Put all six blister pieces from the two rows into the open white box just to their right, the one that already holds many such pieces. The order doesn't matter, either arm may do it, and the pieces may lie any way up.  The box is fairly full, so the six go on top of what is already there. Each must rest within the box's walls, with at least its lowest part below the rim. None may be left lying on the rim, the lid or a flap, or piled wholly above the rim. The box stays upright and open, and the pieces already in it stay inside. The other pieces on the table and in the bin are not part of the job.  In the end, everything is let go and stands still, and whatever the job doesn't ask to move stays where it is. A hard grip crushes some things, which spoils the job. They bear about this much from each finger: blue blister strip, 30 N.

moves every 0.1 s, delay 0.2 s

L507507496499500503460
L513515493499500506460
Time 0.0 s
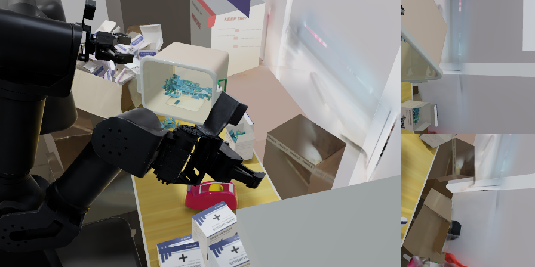C541 R527647395566558547558500419107e419642364 L455645514595525517518500402107e324605486

L521517489499500506460e512525528
L524520488498500507460e517531533
L526522484498502508460
L518511491499501505469
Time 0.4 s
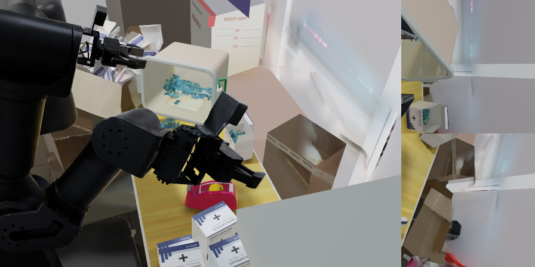C541 R527647395566558547558500419107e419642364 L460653512592535518520500402060e327611490

L518511492499501504485
L521520490498500507495e526529514
L525523487498500508500e534534514
L519512491500501504500
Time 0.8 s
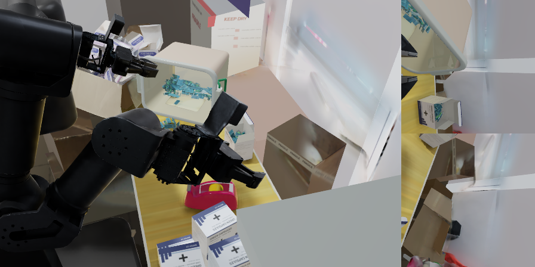C541 R527647395566558547558500419107e419642364 L467661507588545517519500402024e335622495

L518513491499501505500
L520522490498500508500
L526522488498500508500
L518513492498500505500e527516508
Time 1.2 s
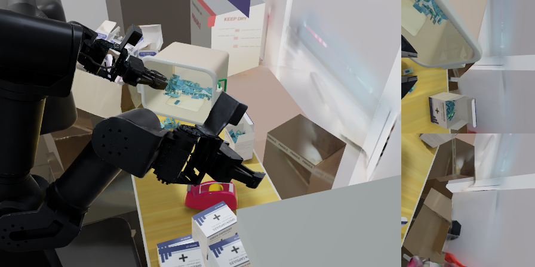C541 R527647395566558547558500419107e419642364 L474670503582555516518500402023e346632498

L518513492498500504500e527514510
L519523492500501508500
L523526488498501509500
L518514492499500505500
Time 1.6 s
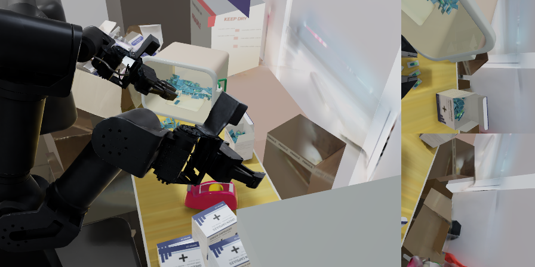C541 R527647395566558547558500419107e419642364 L481678500576564514519500402023e359640499

L517515493499500505500e527508504
L518524491498500508500e533509505
L522527492499500509500
L516516493499500505500
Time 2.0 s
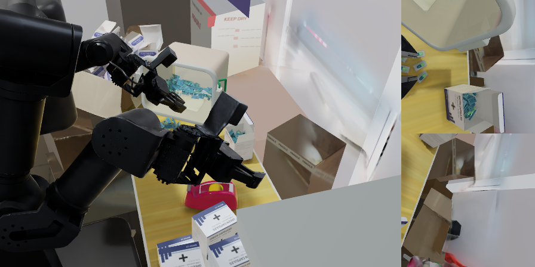C541 R527647395566558547558500419107e419642364 L487688496568572513519500402023e371645497

L514516493499500505500
L512522493499500507500e525503508
L513521493498500506500e526502512
L512517499500501505500
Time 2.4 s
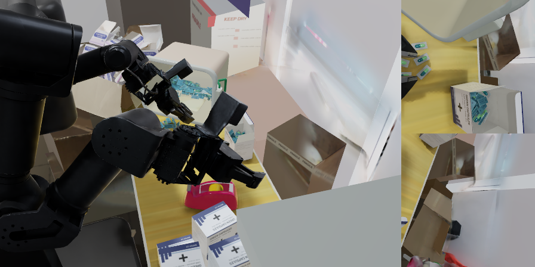C541 R527647395566558547558500419107e419642364 L493697492560579512519500402023e383647496

L508510499
L505507497
L503509498499500501500e506499512
L502510498e507499515
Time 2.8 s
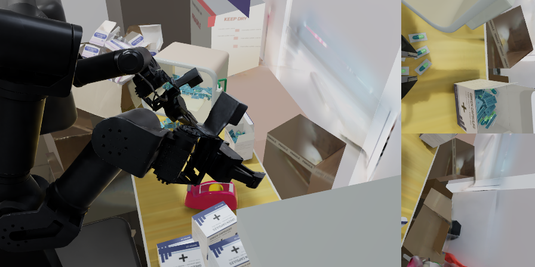C541 R527647395566558547558500419107e419642364 L497703491556582511518500402023e390647499

L503508503
L502507499501500501500
L502507498
L503506498500500501500e507498512
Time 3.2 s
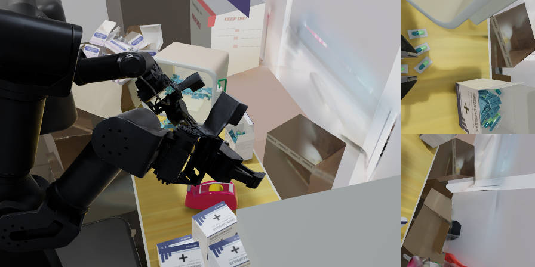C541 R527647395566558547558500419107e419642364 L497707491555583510519500402023e392647503

L502505498e507498516
L502503503
hold
hold
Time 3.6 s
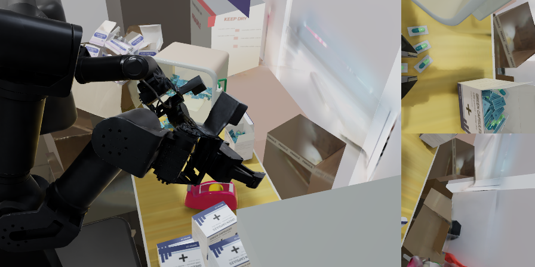C541 R527647395566558547558500419107e419642364 L498709490553584510519500402023e393647506

hold
hold
L499504499500500500489
L496508498500500500489
L495516499500500500493
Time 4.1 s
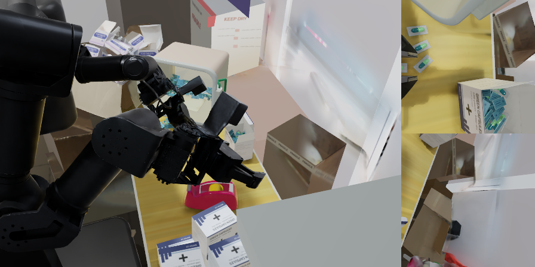C541 R527647395566558547558500419107e419642364 L498709490554584510519500402021e394647506

L495523499e500498509
L495519499e502498510
L498511501
L500504500500501500493
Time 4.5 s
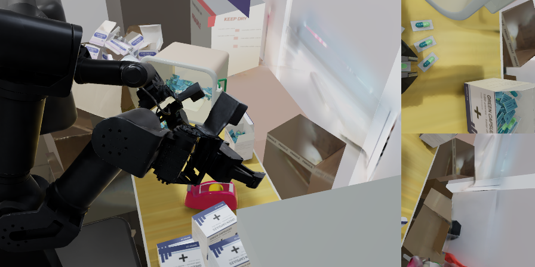C541 R527647395566558547558500419107e419642364 L497715490554584510519499402013e393646508

L500502500500501500493
hold
L498502500
L498502500
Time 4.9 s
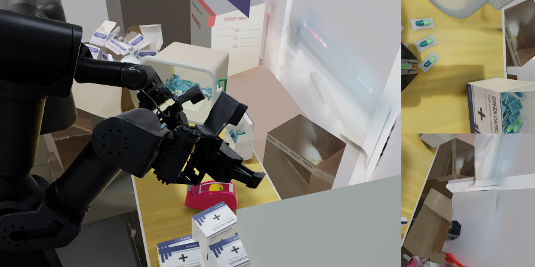C541 R527647395566558547558500419107e419642364 L497717490554583510518499402007e394646509

L498502500
L498485500500500501505
L499467500
L503472501
L503489501
hold
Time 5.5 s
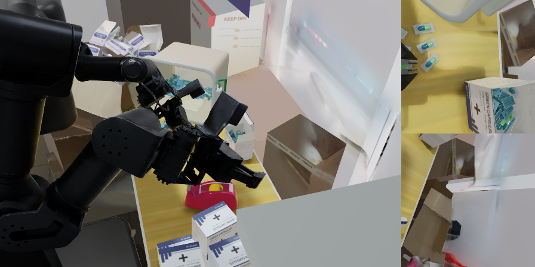C541 R527647395566558547558500419107e419642364 L496710490553584510518500402006e393646509

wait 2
L503490498500499500500
L506481497
L522469491500497498500
L535461488500496497500
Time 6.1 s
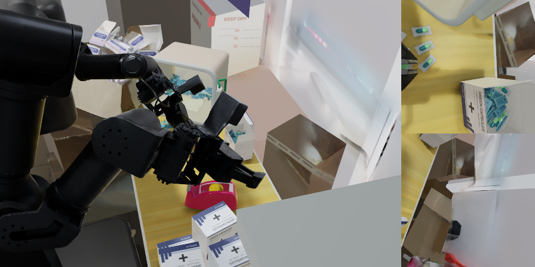C541 R527647395566558547558500419107e419642364 L497707489553584510519500402006e395646508

L539465484499497497500e537497494
L536475489500497498500e536494502
L534481491
L522486492
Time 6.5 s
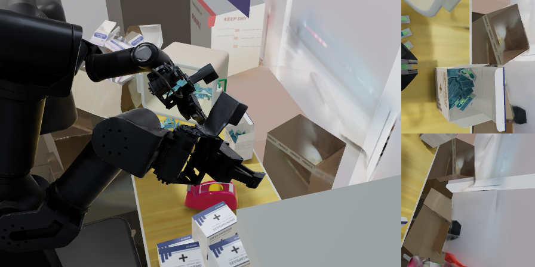C541 R527647395566558547558500419107e419642364 L508695484553584513524500403006e404646504

L524492493500499498500
L531497493501497499500e530490504
L536495491e536486506
L524496498
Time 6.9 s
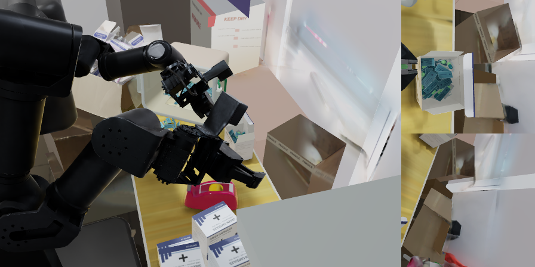C541 R527647395566558547558500419107e419642364 L518691481554583514526499403006e415644502

L517504499500499499500
L515513498
L513513498e515491509
L511509499501500499500e514490513
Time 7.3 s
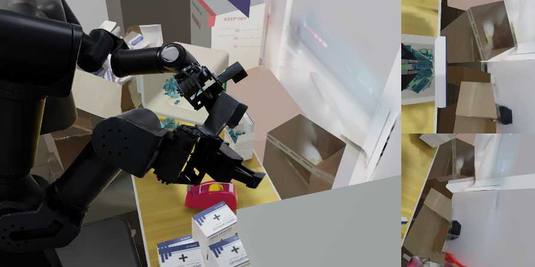C541 R527647395566558547558500419107e419642364 L527691479555582515528500404006e423640503

L509506504503500499500
L506507501
L504506500
L503506500e507494509
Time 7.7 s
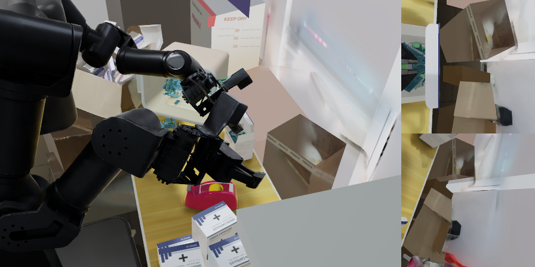C541 R527647395566558547558500419107e419642364 L531696479555582516528500404006e428637505

L503506500e508493511
L504506505
L503505502
L502502501500500500514
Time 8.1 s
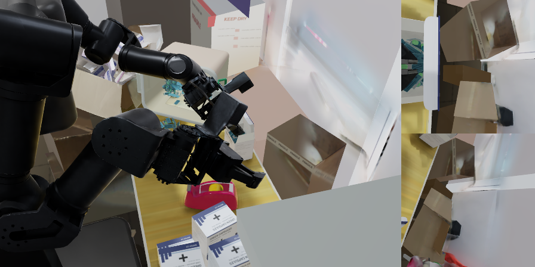C541 R527647395566558547558500419107e419642364 L532699478555582516529500404006e430636507

L502499500500500500508
L502498500e504495507
L502498500e504496508
L502499503
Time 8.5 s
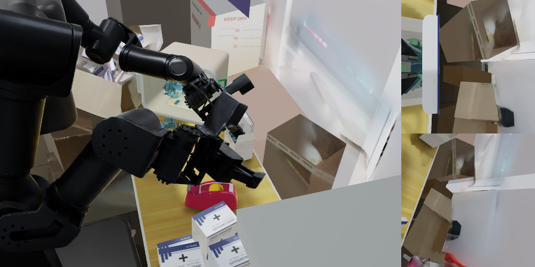C541 R527647395566558547558500419107e419642364 L532700478554582516529499404015e431635507

hold
hold
hold
hold
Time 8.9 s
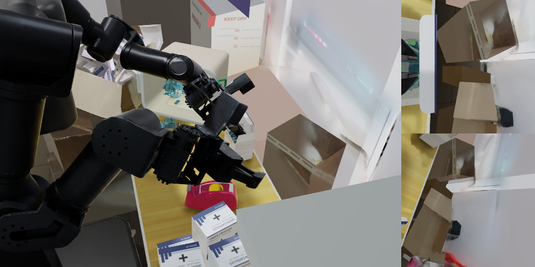C541 R527647395566558547558500419107e419642364 L533700479555582516528500404015e432635509

hold
hold
hold
L498492500
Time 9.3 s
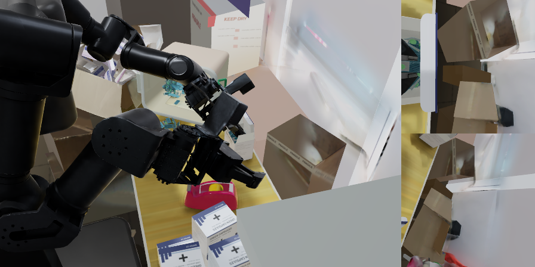C541 R527647395566558547558500419107e419642364 L533700479555582516528500404015e432634509

L496485500
L487476501499495499500
L476472502499489500500
L468484503498486500508e476511507
L465496505498485500508e473511506
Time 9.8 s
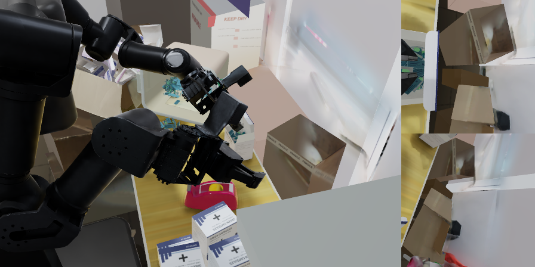C541 R527647395566558547558500419107e419642364 L529692480554582520534501406015e429636511

L473503505500491501505
L477510505499491501500
L476515514499487501500
L479515511499490501500
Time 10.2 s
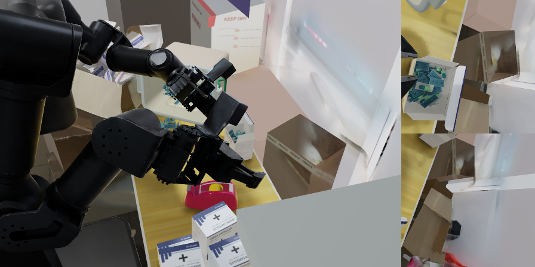C541 R527647395566558547558500419107e419642364 L518689483549582529551500414021e420640512

L483518512499490501500
L483523516499486501500
L485521512499489501500
L489520507499491501500e496502496
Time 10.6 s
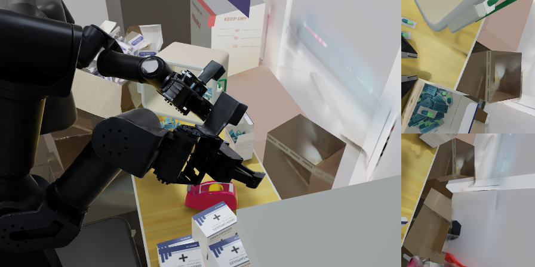C541 R527647395566558547558500419107e419642364 L511696489543583536565499424021e413642511

L493521507499491501500e500501495
L493520505500492501500
L495515503500493501500
L495514500499495501500
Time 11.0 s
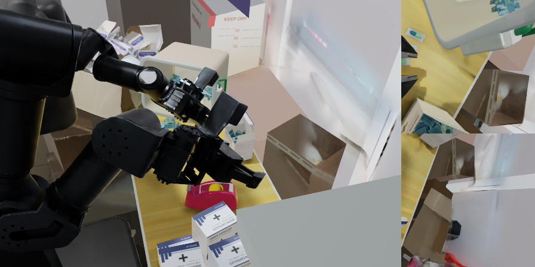C541 R527647395566558547558500419107e419642364 L507704493537583541575499434021e411643509

L498511501500497500500
L498510500500497500500
L498509499
L498509499499498501500e505498502
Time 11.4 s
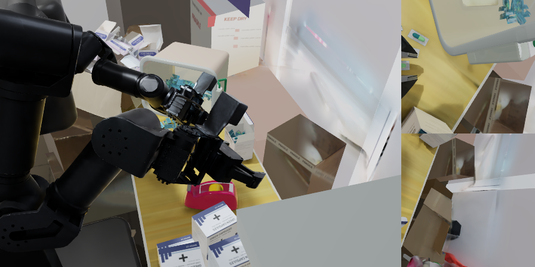C541 R527647395566558547558500419107e419642364 L506709495534583544579500439021e411644506

L498508500499497501500e506498503
L500506502
L500504500
L500501498
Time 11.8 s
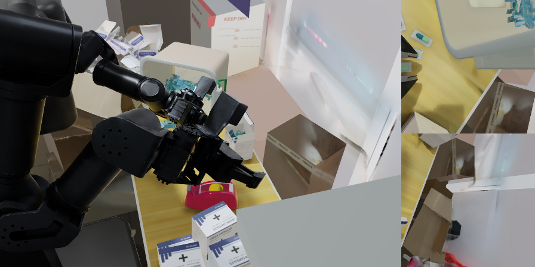C541 R527647395566558547558500419107e419642364 L505712495531584544582500442021e413644506

L501499498
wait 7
L500505499500499500491
L501510499500499500491
L500512500501500500493
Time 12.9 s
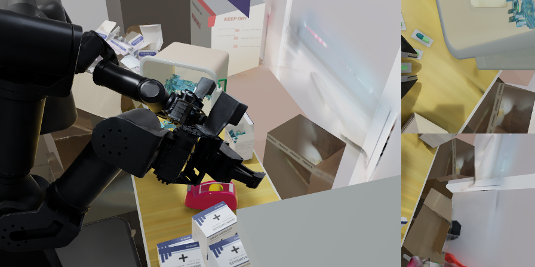C541 R527647395566558547558500419107e419642364 L505713494531584544582500442020e413644506

L499511501
L499507500500500500493
L499502500500500500493e503498504
Le503498505
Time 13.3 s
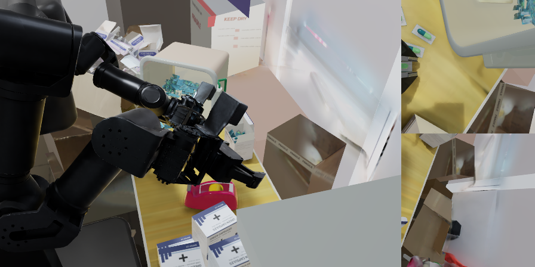C541 R527647395566558547558500419107e419642364 L505717494532584545582500443011e414644504

L499501502
L499501502
L499502502
L499484501500500501505
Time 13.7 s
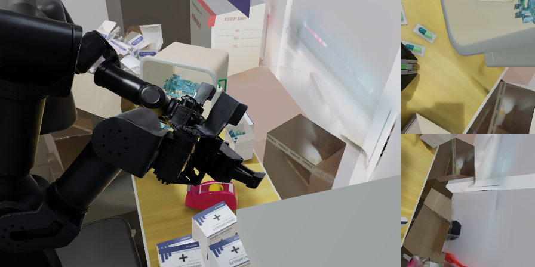C541 R527647395566558547558500419107e419642364 L506717494532584544582499442007e414643505

L499466501
L503474500
L503491500
hold
hold
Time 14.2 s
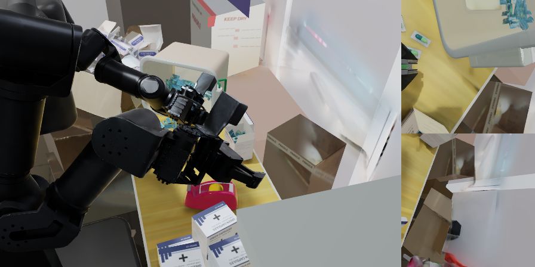C541 R527647395566558547558500419107e419642364 L505708494531584545582500442007e413643508

hold
L501491497498504498500
L503482495496508497500
L508475488495513495500
L513472482494516494500
L517472478494516493500
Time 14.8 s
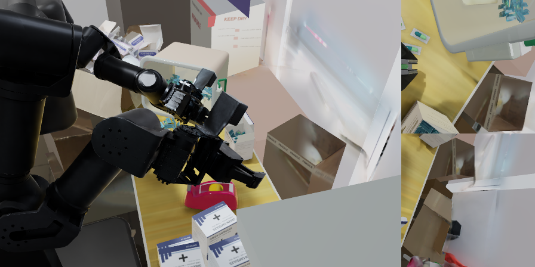C541 R527647395566558547558500419107e419642364 L506704492537585538576495436007e412642512

L519473477494516493500
L523478479494516494500
L528480483494516494500
L518488491496510496500
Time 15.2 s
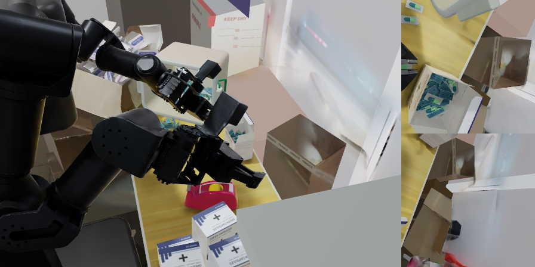C541 R527647395566558547558500419107e419642364 L513694483552583519558482421007e413640518

L522496498497509496500
L529502498495513495500
L524500503497509496500
L516507502499506498500
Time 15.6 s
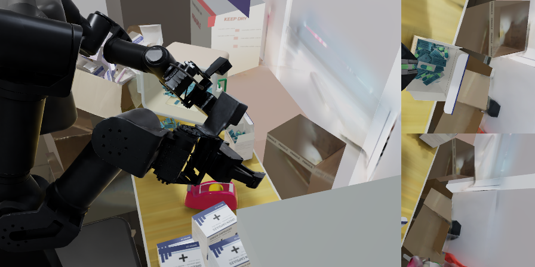C541 R527647395566558547558500419107e419642364 L523690478559580502541472413007e418637521

L513513496498506498500
L512513497498505498500
L510510498499505499500
L506507498499503499500
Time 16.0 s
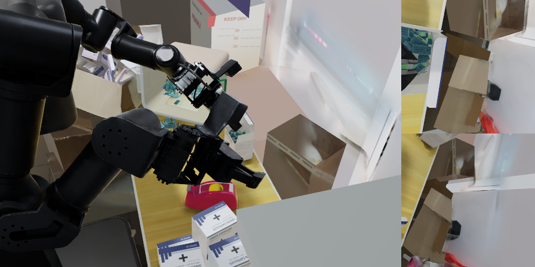C541 R527647395566558547558500419107e419642364 L530693477563578492530467411007e423634523

L505506498
L503507497
L503507497
L503506497
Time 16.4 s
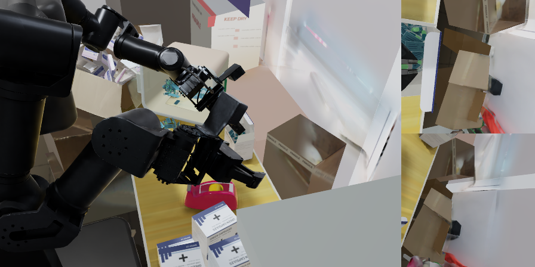C541 R527647395566558547558500419107e419642364 L532696477563577489527465410007e425634522

L503506497
L503505497e506496500
L502503498501500500514e506496502
L501500500501501500508
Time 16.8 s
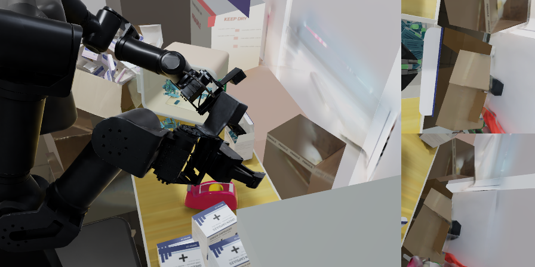C541 R527647395566558547558500419107e419642364 L533699476563577489527465410007e426634520

hold
hold
hold
hold
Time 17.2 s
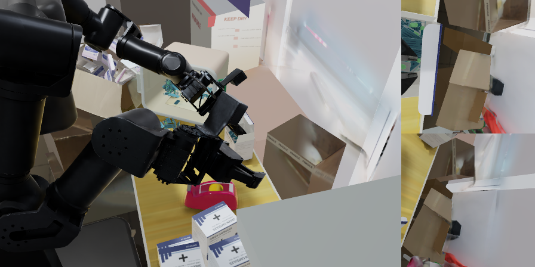C541 R527647395566558547558500419107e419642364 L533699476563577489527465410015e428633521

L496491503
L492482506
L476476507503495502500
L460474506507491504500
L459490506506491505507
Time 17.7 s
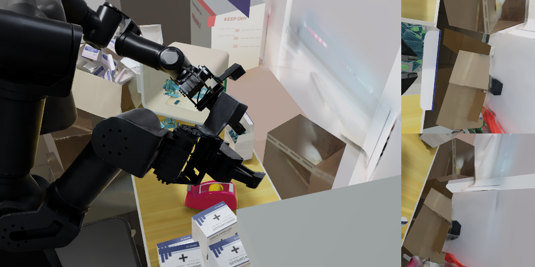C541 R527647395566558547558500419107e419642364 L531694478563578492529467410015e425633524

L466505512505492504508
L469513517505491505506
L474516520505491505500
L479518523505492504500
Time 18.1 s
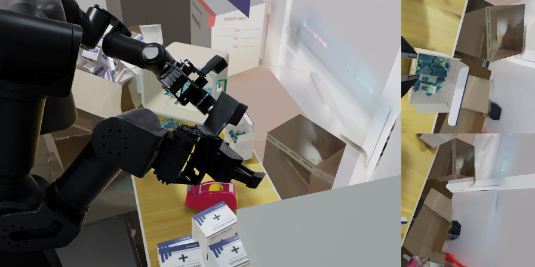C541 R527647395566558547558500419107e419642364 L516691483558581508542478412021e416635527

L480519526506491504500
L487513516504494503500e489505495
L490516513503495503500e492506492
L490520514504494503500
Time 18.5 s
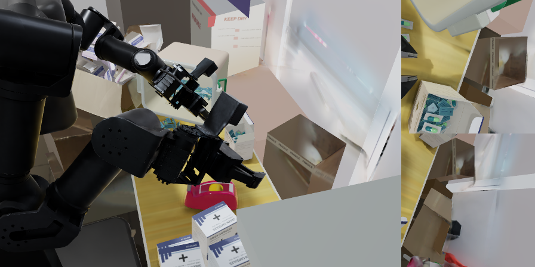C541 R527647395566558547558500419107e419642364 L508697492552583521553488416022e410637527

L489521514504494504500
L491517510503495503500
L495510506502497502500
L495511502501498502500
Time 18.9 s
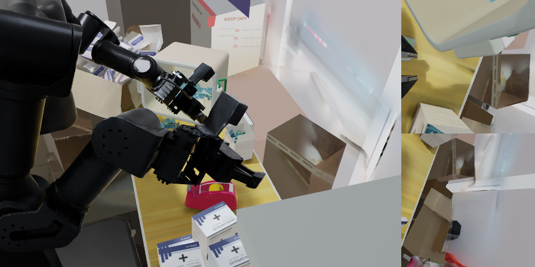C541 R527647395566558547558500419107e419642364 L505704498546584529560495420022e408639525

L497511501501498501500
L497511500501498501500
L497510499
L498509500501499501500
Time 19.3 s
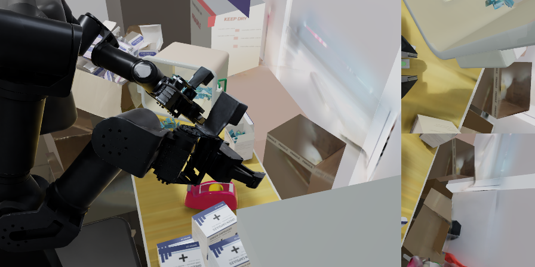C541 R527647395566558547558500419107e419642364 L504708500544584533563498422022e408639523

L498509501
L498508500501498501500
L498507500
L498504498
